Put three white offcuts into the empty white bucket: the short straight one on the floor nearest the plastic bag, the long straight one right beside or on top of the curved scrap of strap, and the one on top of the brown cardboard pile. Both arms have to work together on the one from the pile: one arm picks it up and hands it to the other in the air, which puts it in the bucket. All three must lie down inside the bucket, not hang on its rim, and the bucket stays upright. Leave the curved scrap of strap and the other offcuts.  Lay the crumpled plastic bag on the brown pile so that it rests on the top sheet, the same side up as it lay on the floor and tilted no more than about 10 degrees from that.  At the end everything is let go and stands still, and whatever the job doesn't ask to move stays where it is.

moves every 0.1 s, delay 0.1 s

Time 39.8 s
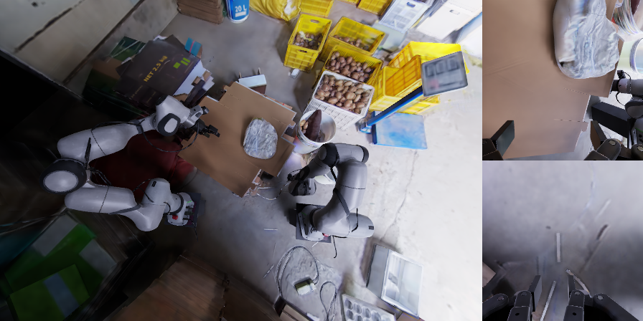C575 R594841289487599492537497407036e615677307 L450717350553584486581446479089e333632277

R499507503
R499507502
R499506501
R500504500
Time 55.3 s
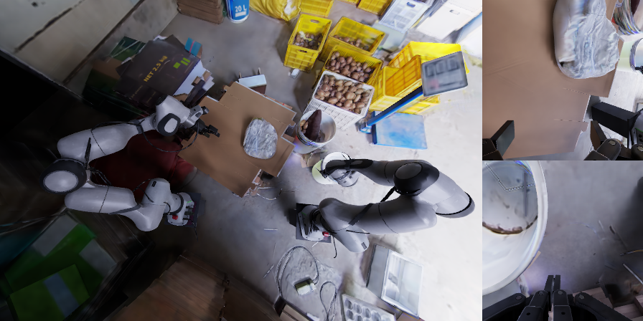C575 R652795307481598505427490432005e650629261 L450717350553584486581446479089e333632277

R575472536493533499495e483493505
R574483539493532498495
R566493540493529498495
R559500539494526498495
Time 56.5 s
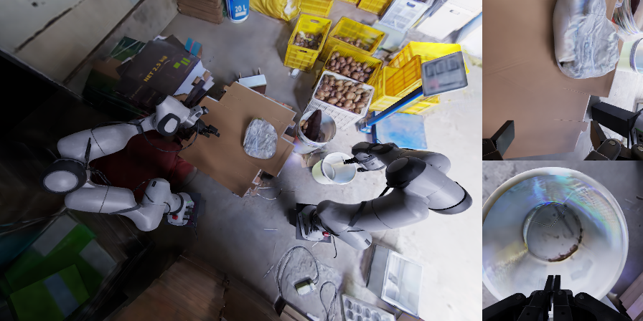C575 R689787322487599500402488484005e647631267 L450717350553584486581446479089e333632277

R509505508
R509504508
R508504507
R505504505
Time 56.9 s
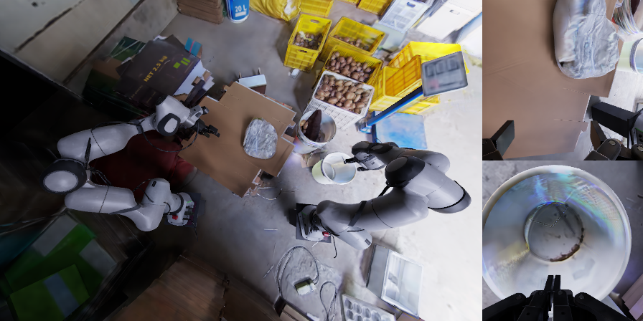C575 R690787324488599500402488485005e648632268 L450717350553584486581446479089e333632277

R503503503
hold
hold
R499498499
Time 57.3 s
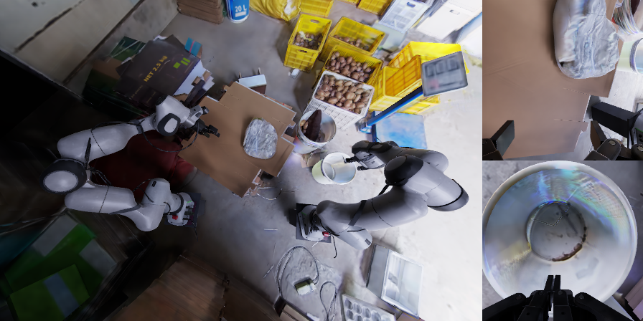C575 R691788325488599500402488485005e649633269 L450717350553584486581446479089e333632277

R499498499
R499498499
R499498499
R499498499
R499498499
R499498499
R499498499
R498507499
R497515499
R495533498
R494550499
R494568500
R494580502
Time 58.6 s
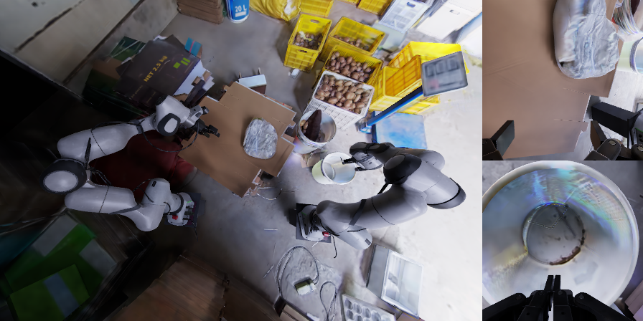C575 R689797322487599498402487485005e652638272 L450717350553584486581446479089e333632277

R495586505
R496588508
R498588509503500500495
R499587510503500500495
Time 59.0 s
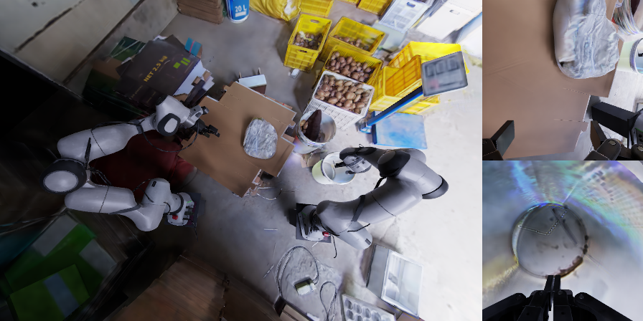C575 R686819321487599497402487486005e658653280 L450717350553584486581446479089e333632277

R500586511504500500495e519578523
R500585511504499500495
R501580512504499499495
R501575512504500499495
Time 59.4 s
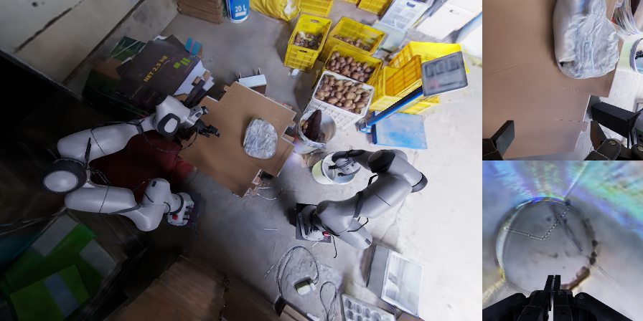C575 R684840321486599496402485485005e663671286 L450717350553584486581446479089e333632277

R502565512504500499495
R503557511504500499495
R504545511504501499495
R503536510504501499495
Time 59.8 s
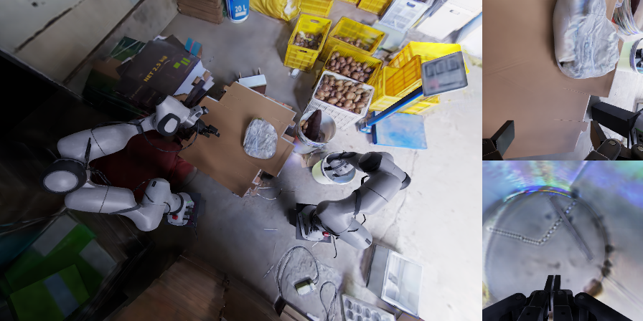C575 R684856321485599496402485485005e664686288 L450717350553584486581446479089e333632277

R503525509504501499495
R502517508503500499495
R501511507503500499519
R500508506503500500519
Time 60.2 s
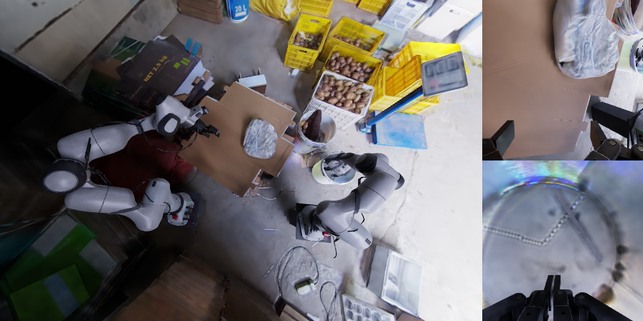C575 R685860323486599497402486485006e664691288 L450717350553584486581446479089e333632277

R499507504503500500518
R498507502503500500508
R497507502
R498506502
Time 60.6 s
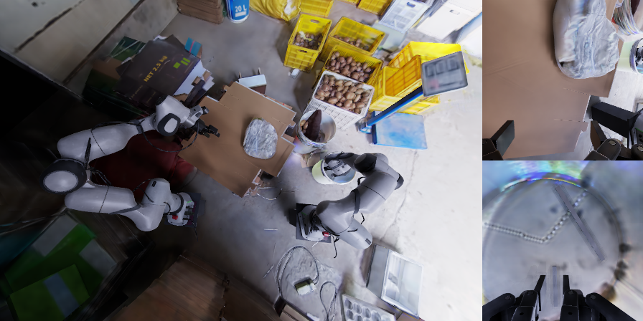C575 R685861323486599498402486484024e664692288 L450717350553584486581446479089e333632277

R500504502
R501501501
R502499501
R502498500
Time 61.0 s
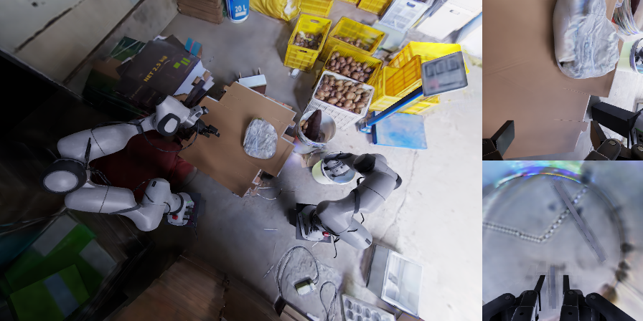C575 R685862324486599500402486484024e664694288 L450717350553584486581446479089e333632277

R501498500
hold
R498498500
R498498500
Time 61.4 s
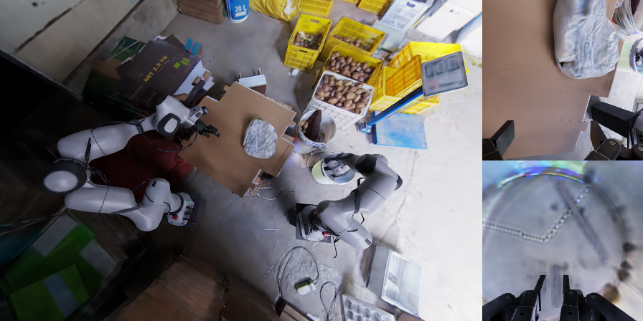C575 R685862324486599500402486485024e665694287 L450717350553584486581446479089e333632277

R499498499
R499499498
R499499498
R499499498
R500489498
R500480498499500499500
R499460497499500498500
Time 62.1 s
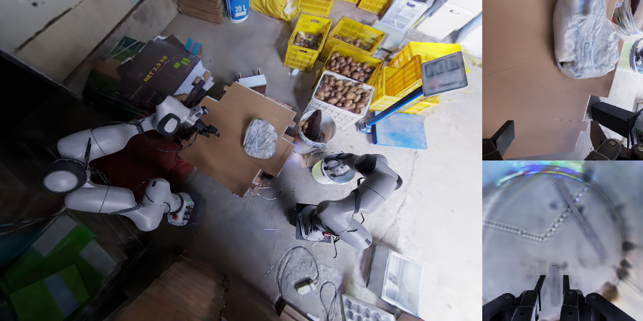C575 R685861324486599501402486485024e665691288 L450717350553584486581446479089e333632277

R498442496498499497500
R494423492498497497500
R491410488497496497500
R486401481497493497500
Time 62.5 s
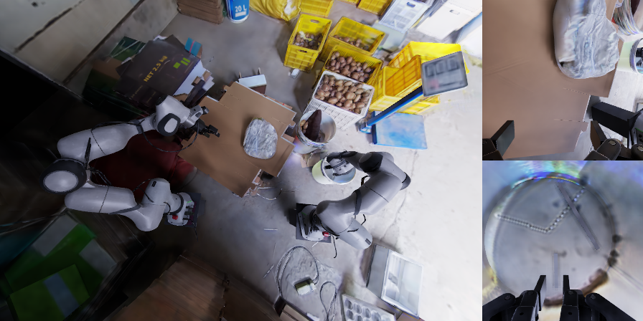C575 R685846326488599501402489482024e663678287 L450717350553584486581446479089e333632277

R481397475497491498500
R473397469496488499500
R466398464495485500500e450400470
R456404460494482500500e441407467
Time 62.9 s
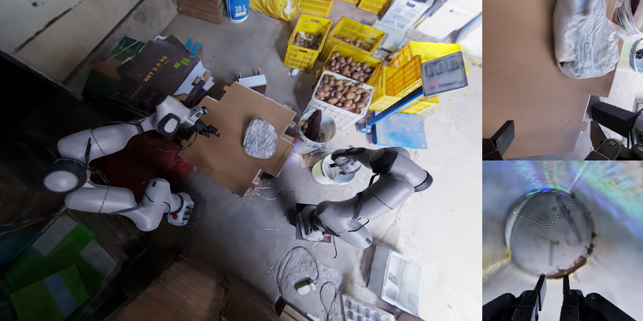C575 R680816321491600499405491470024e652651282 L450717350553584486581446479089e333632277

R447410460494480500500
R433427460493480499500
R423442460492479498500
R415466461491479497500
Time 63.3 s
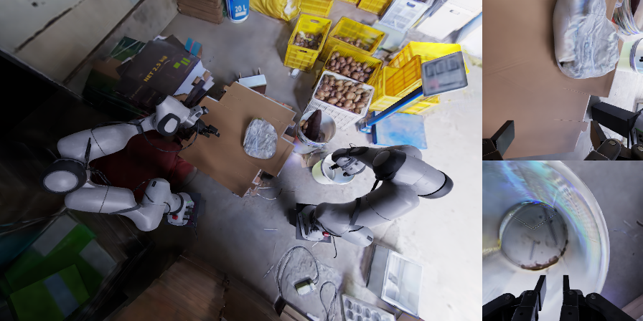C575 R665798314493600493412490453024e638634276 L450717350553584486581446479089e333632277

R410483464491481496500
R411501467493481495500
R416513471495481494500
R421523473499479493500
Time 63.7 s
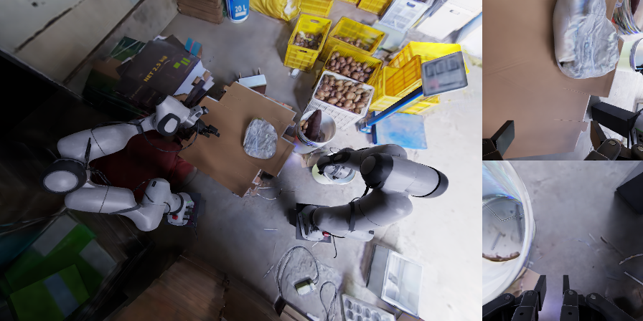C575 R637797305498599484424488436024e621628276 L450717350553584486581446479089e333632277

R425530474501477493500
R427536473504476494500
R429541472505476494500
R430544471506476496500
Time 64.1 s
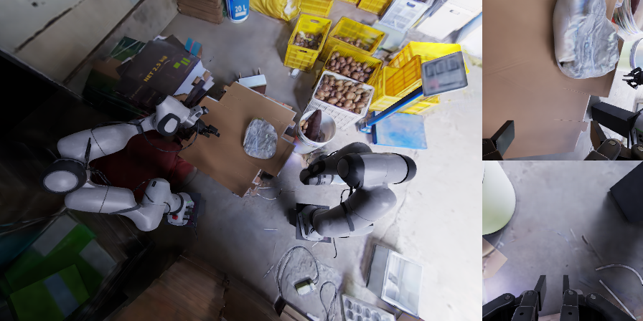C575 R612805296507599487443493418024e602633282 L450717350553584486581446479089e333632277

R430547471507476497500
R430548471508478499500
R429550471508479499500
R428553474507479500500
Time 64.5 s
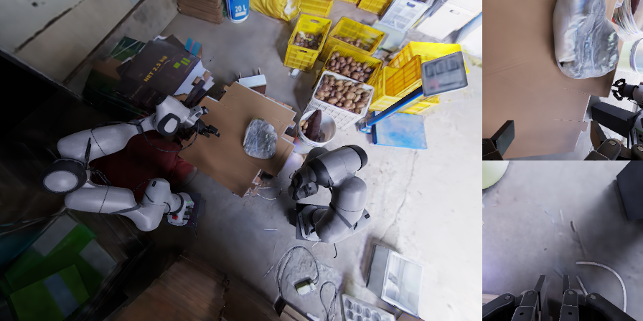C575 R590816286510599497466500406024e578647286 L450717350553584486581446479089e333632277

R426556478507479500500e415569479
R427559485506481500500
R429560491505481500500
R438559500503483500500
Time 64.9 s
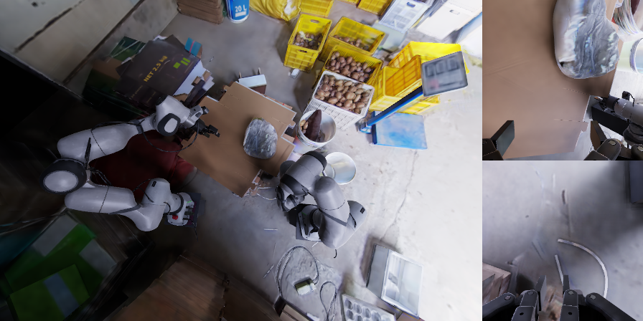C575 R568829278510599503487505401024e556663280 L450717350553584486581446479089e333632277

R447557507501484500500
R460552513498488499500
R470547517497490498500
R480537520497493498500
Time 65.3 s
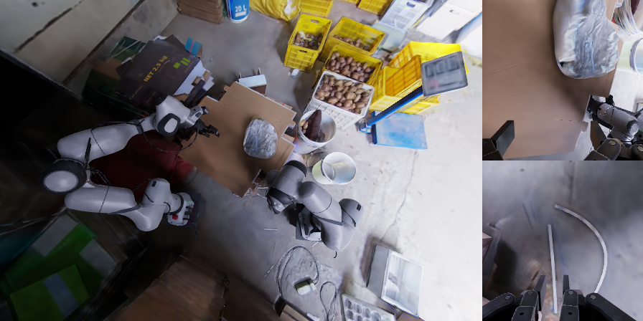C575 R554842278508600505502505400024e546675274 L450717350553584486581446479089e333632277

R485530518497494498500
R491521512497496499500
R495515507498497499500
R498510503498498499500
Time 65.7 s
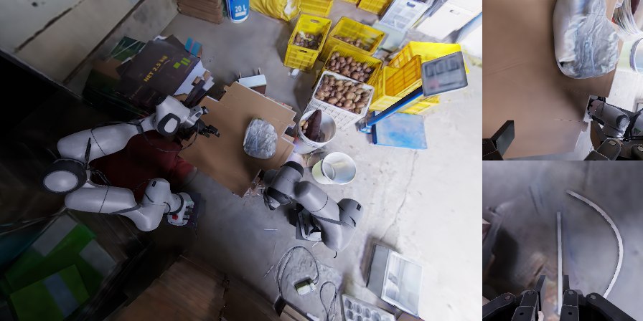C575 R550848283508600504505503400024e545679274 L450717350553584486581446479089e333632277

R500508502
R500506502
R500506502
R500505502
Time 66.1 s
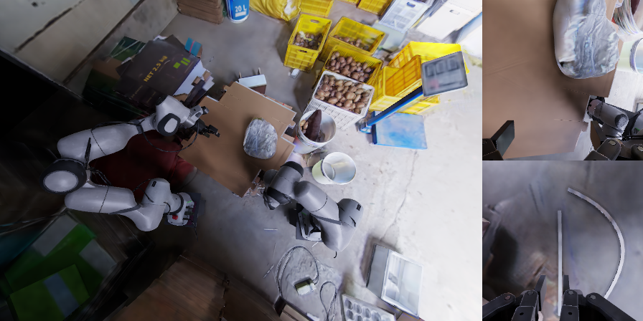C575 R550849283509600503507502400024e545680274 L450717350553584486581446479089e333632277

R500504501
R500502500
hold
hold
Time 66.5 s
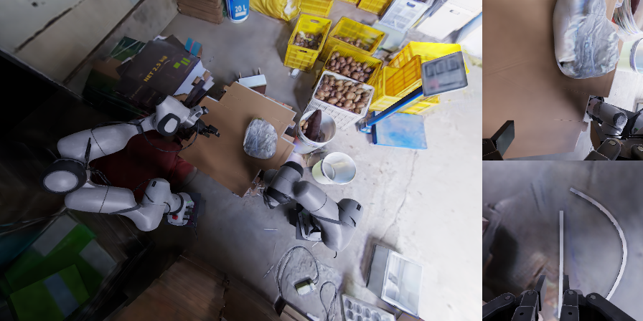C575 R550850283509600502508502400024e545681275 L450717350553584486581446479089e333632277

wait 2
R500505498499501501500
R500512497499500502500
R500524496498500503500
R499534496499500504500
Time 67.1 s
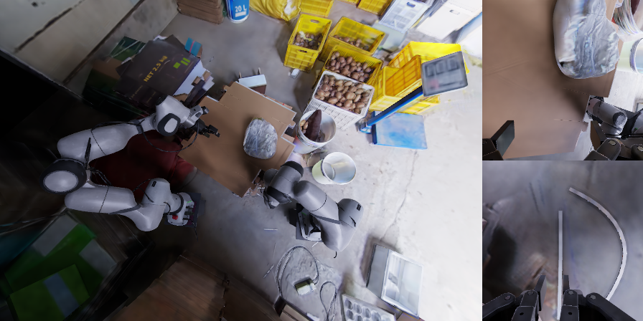C575 R551853282509600501508500400024e546685276 L450717350553584486581446479089e333632277

R497537496499501504500
R495537497500501504500
R494531499501500504500
R493525500502500503500
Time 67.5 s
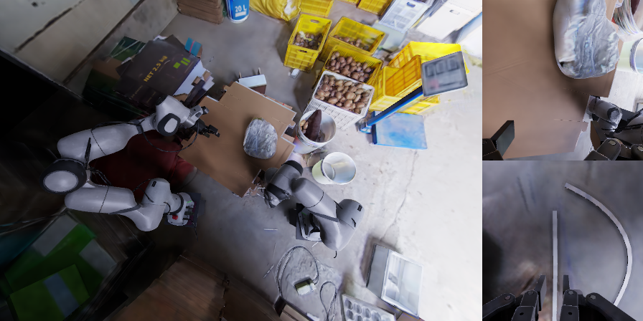C575 R552861282508600499507498400024e547692279 L450717350553584486581446479089e333632277

R493519500502500503500
R492514500502500503500
R493511500502500503500
R493509500502500503500
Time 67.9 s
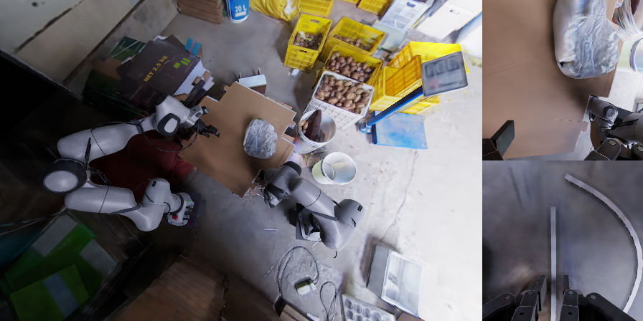C575 R551866282508600499507498400024e547697279 L450717350553584486581446479089e333632277

R494508500502500503500
R495508500502500502500
R495505500
R495505499
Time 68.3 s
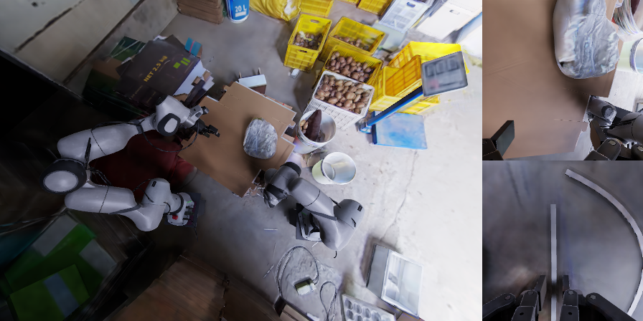C575 R551868282508600499507498400024e547698279 L450717350553584486581446479089e333632277

R495505499
R495505499
R495505499
R495505499
R495504499
R496504499
R496504499
R496504499
R496504499
R496504499
R496504499
R496502499501500502476
R496500499501500502476
R496500499501500502480
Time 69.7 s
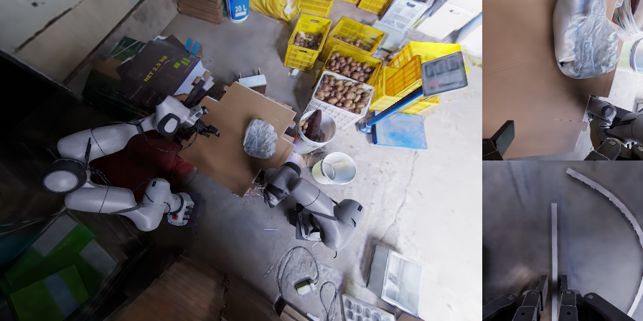C575 R551868282507600499507499400010e547699279 L450717350553584486581446479089e333632277

R497500498501500502490
R498500498501500502495
R498500498501500502495
R498489497501500501495
R498479496
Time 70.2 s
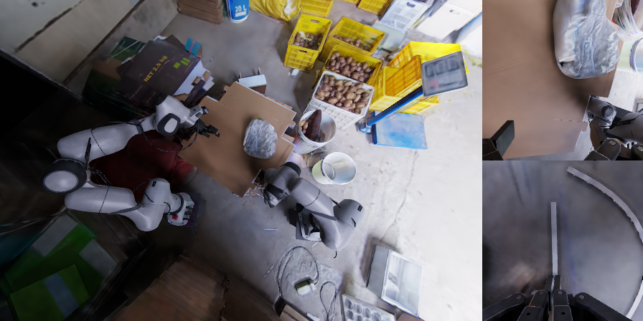C575 R550868282506600500507499400005e547698279 L450717350553584486581446479089e333632277

R502460490
R506441485502500499495
R517421481502503498495
R528407478502506497495
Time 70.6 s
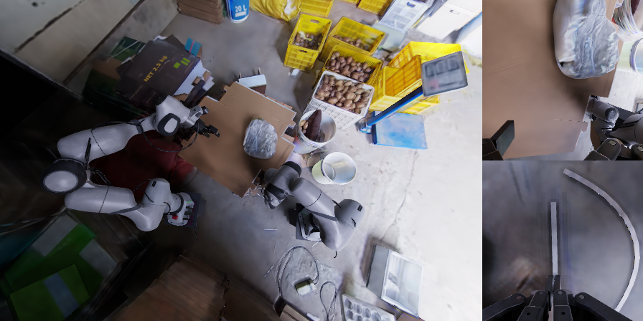C575 R550860280505600501507501400005e548691279 L450717350553584486581446479089e333632277

R545403485501513497495
R559404493500518499495
R572412505499523501495
R579420514498526503495
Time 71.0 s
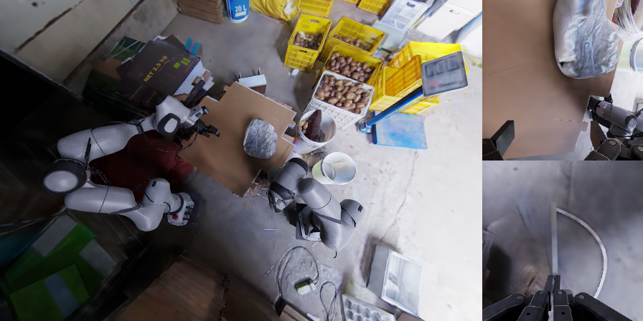C575 R563838278507600502493502400005e555673282 L450717350553584486581446479089e333632277

R582429521497528505495
R582435524496530506495
R582441527496530506495
R582444527496530505495
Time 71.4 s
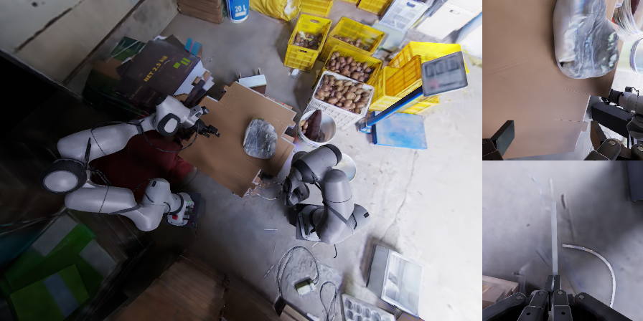C575 R587822286501600498464498407005e583657293 L450717350553584486581446479089e333632277

R582448526495529504495
R581450526495528503495
R580451526495528503495
R580453525494528502495
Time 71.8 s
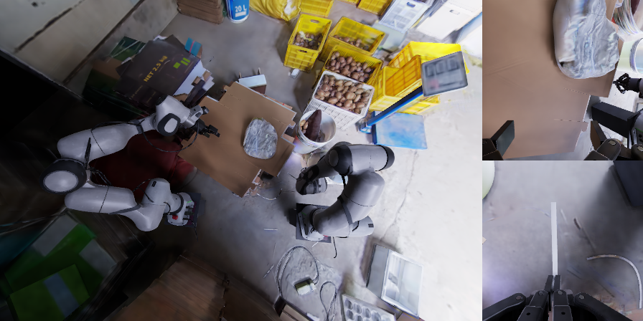C575 R615810297495600493434492425005e618640288 L450717350553584486581446479089e333632277

R579455525494528502495
R578456527495528501495
R577458528495528501495e523468451
R576459527494529500495e510476462
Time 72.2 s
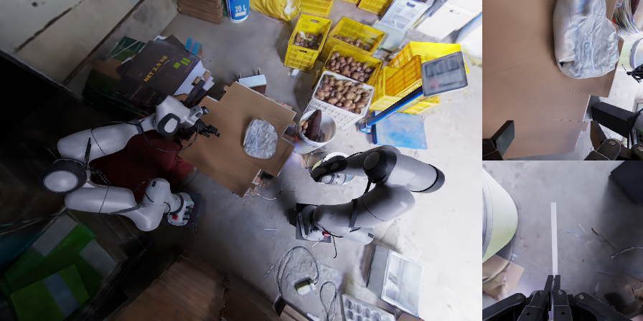C575 R639801304492599491417488445005e634631276 L450717350553584486581446479089e333632277

R572461528494529501495
R571462529494528501495
R571466527495528500495
R571469525495528499495
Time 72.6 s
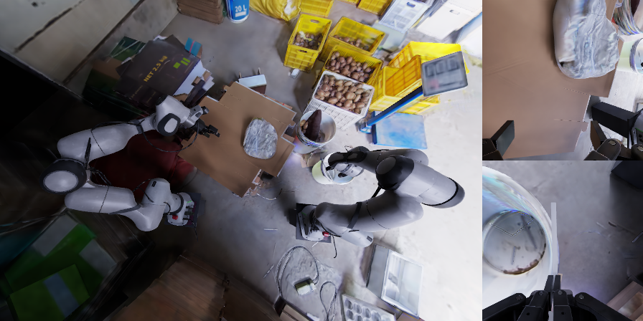C575 R663791313490599488405487472005e638627269 L450717350553584486581446479089e333632277

R564477523495526499495
R557483521495524499495
R546494519495520499495
R538503518495517499495
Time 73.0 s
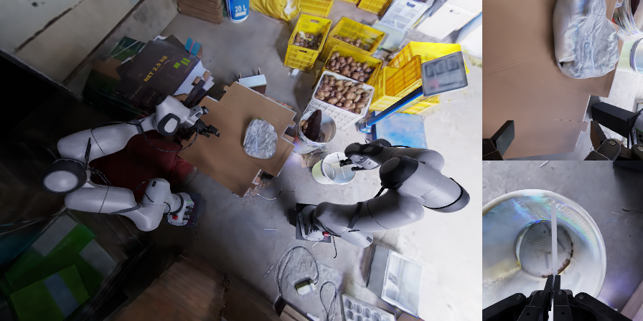C575 R684784318491599487401490496005e641628268 L450717350553584486581446479089e333632277

R527509514496512500495
R518513511497509500495
R508510508497505501495e501513516
R501505505498504501495e497508512
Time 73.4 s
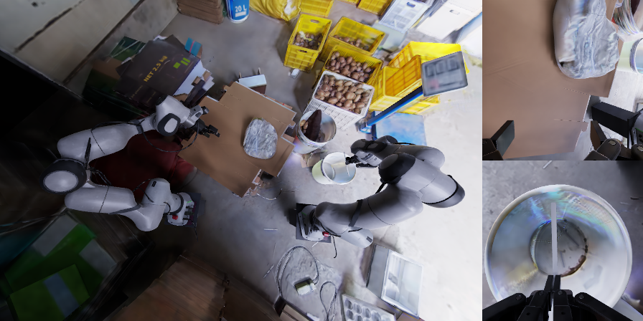C575 R692787321492599486400492505005e644632272 L450717350553584486581446479089e333632277

R497501505499502501495
R494497505
R494496504
R494496503
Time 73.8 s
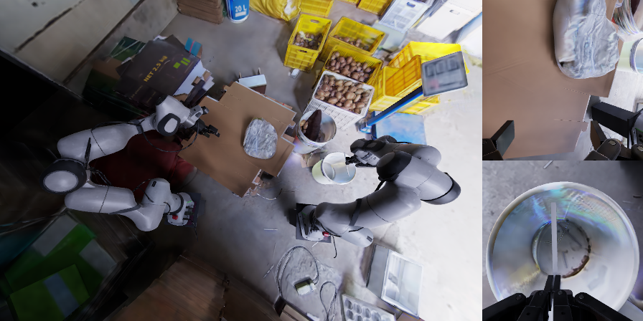C575 R693788321492599485400493506005e644634274 L450717350553584486581446479089e333632277

R495496502
R496497501
R498497500
R499498499
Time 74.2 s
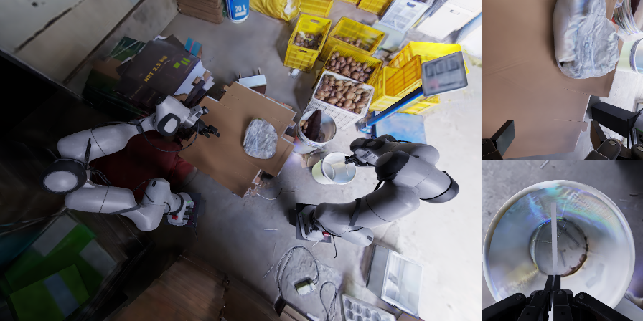C575 R691787322491598485401492508005e643634274 L450717350553584486581446479089e333632277

R500498499
R500498499
hold
hold
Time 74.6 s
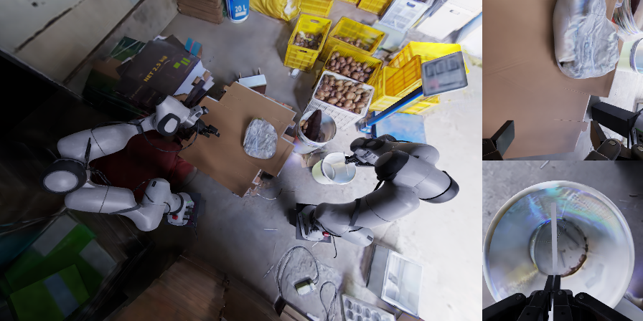C575 R691787322491598485401492507005e643634274 L450717350553584486581446479089e333632277

hold
hold
hold
hold
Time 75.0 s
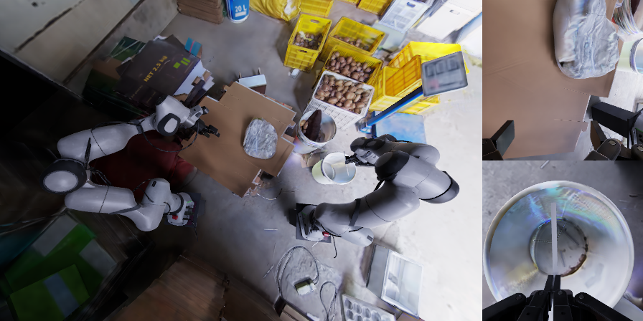C575 R691787322491598485401492507005e643634274 L450717350553584486581446479089e333632277

hold
R497507494499501500495
R494514490
R491531485498501499495
R491546483498501498495
R493562486499501497495
R495572490499501497495
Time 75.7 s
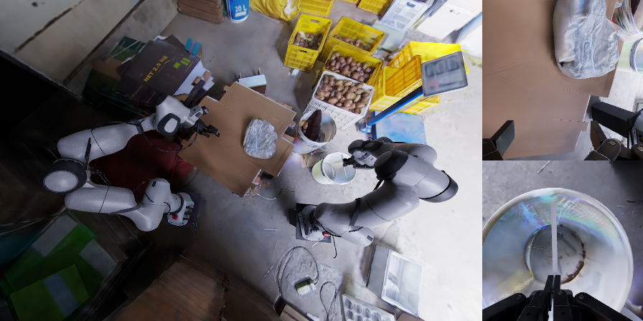C575 R688794317490598482401491507005e645637277 L450717350553584486581446479089e333632277

R497578496
R499579501
R501578507
R503577510503501499495
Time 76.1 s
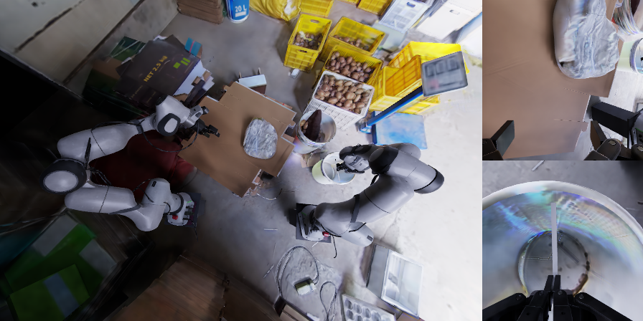C575 R686814313490598480401492507005e649649284 L450717350553584486581446479089e333632277

R504576512503502499495
R505575512504502500495e519567520
R506572512504502500495
R506571512504501500495
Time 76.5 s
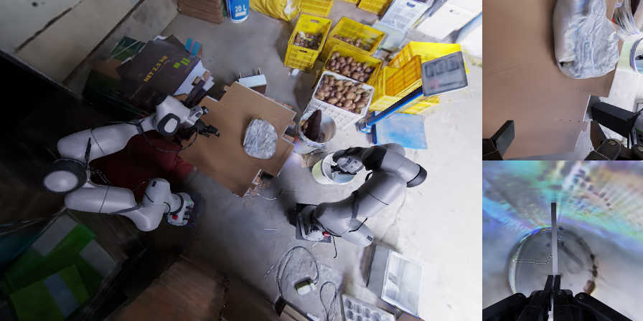C575 R686834313489598481401491509005e654666290 L450717350553584486581446479089e333632277

R505568512503500499495
R504567511503500499495
R504562510503500499495
R504557509504501500495
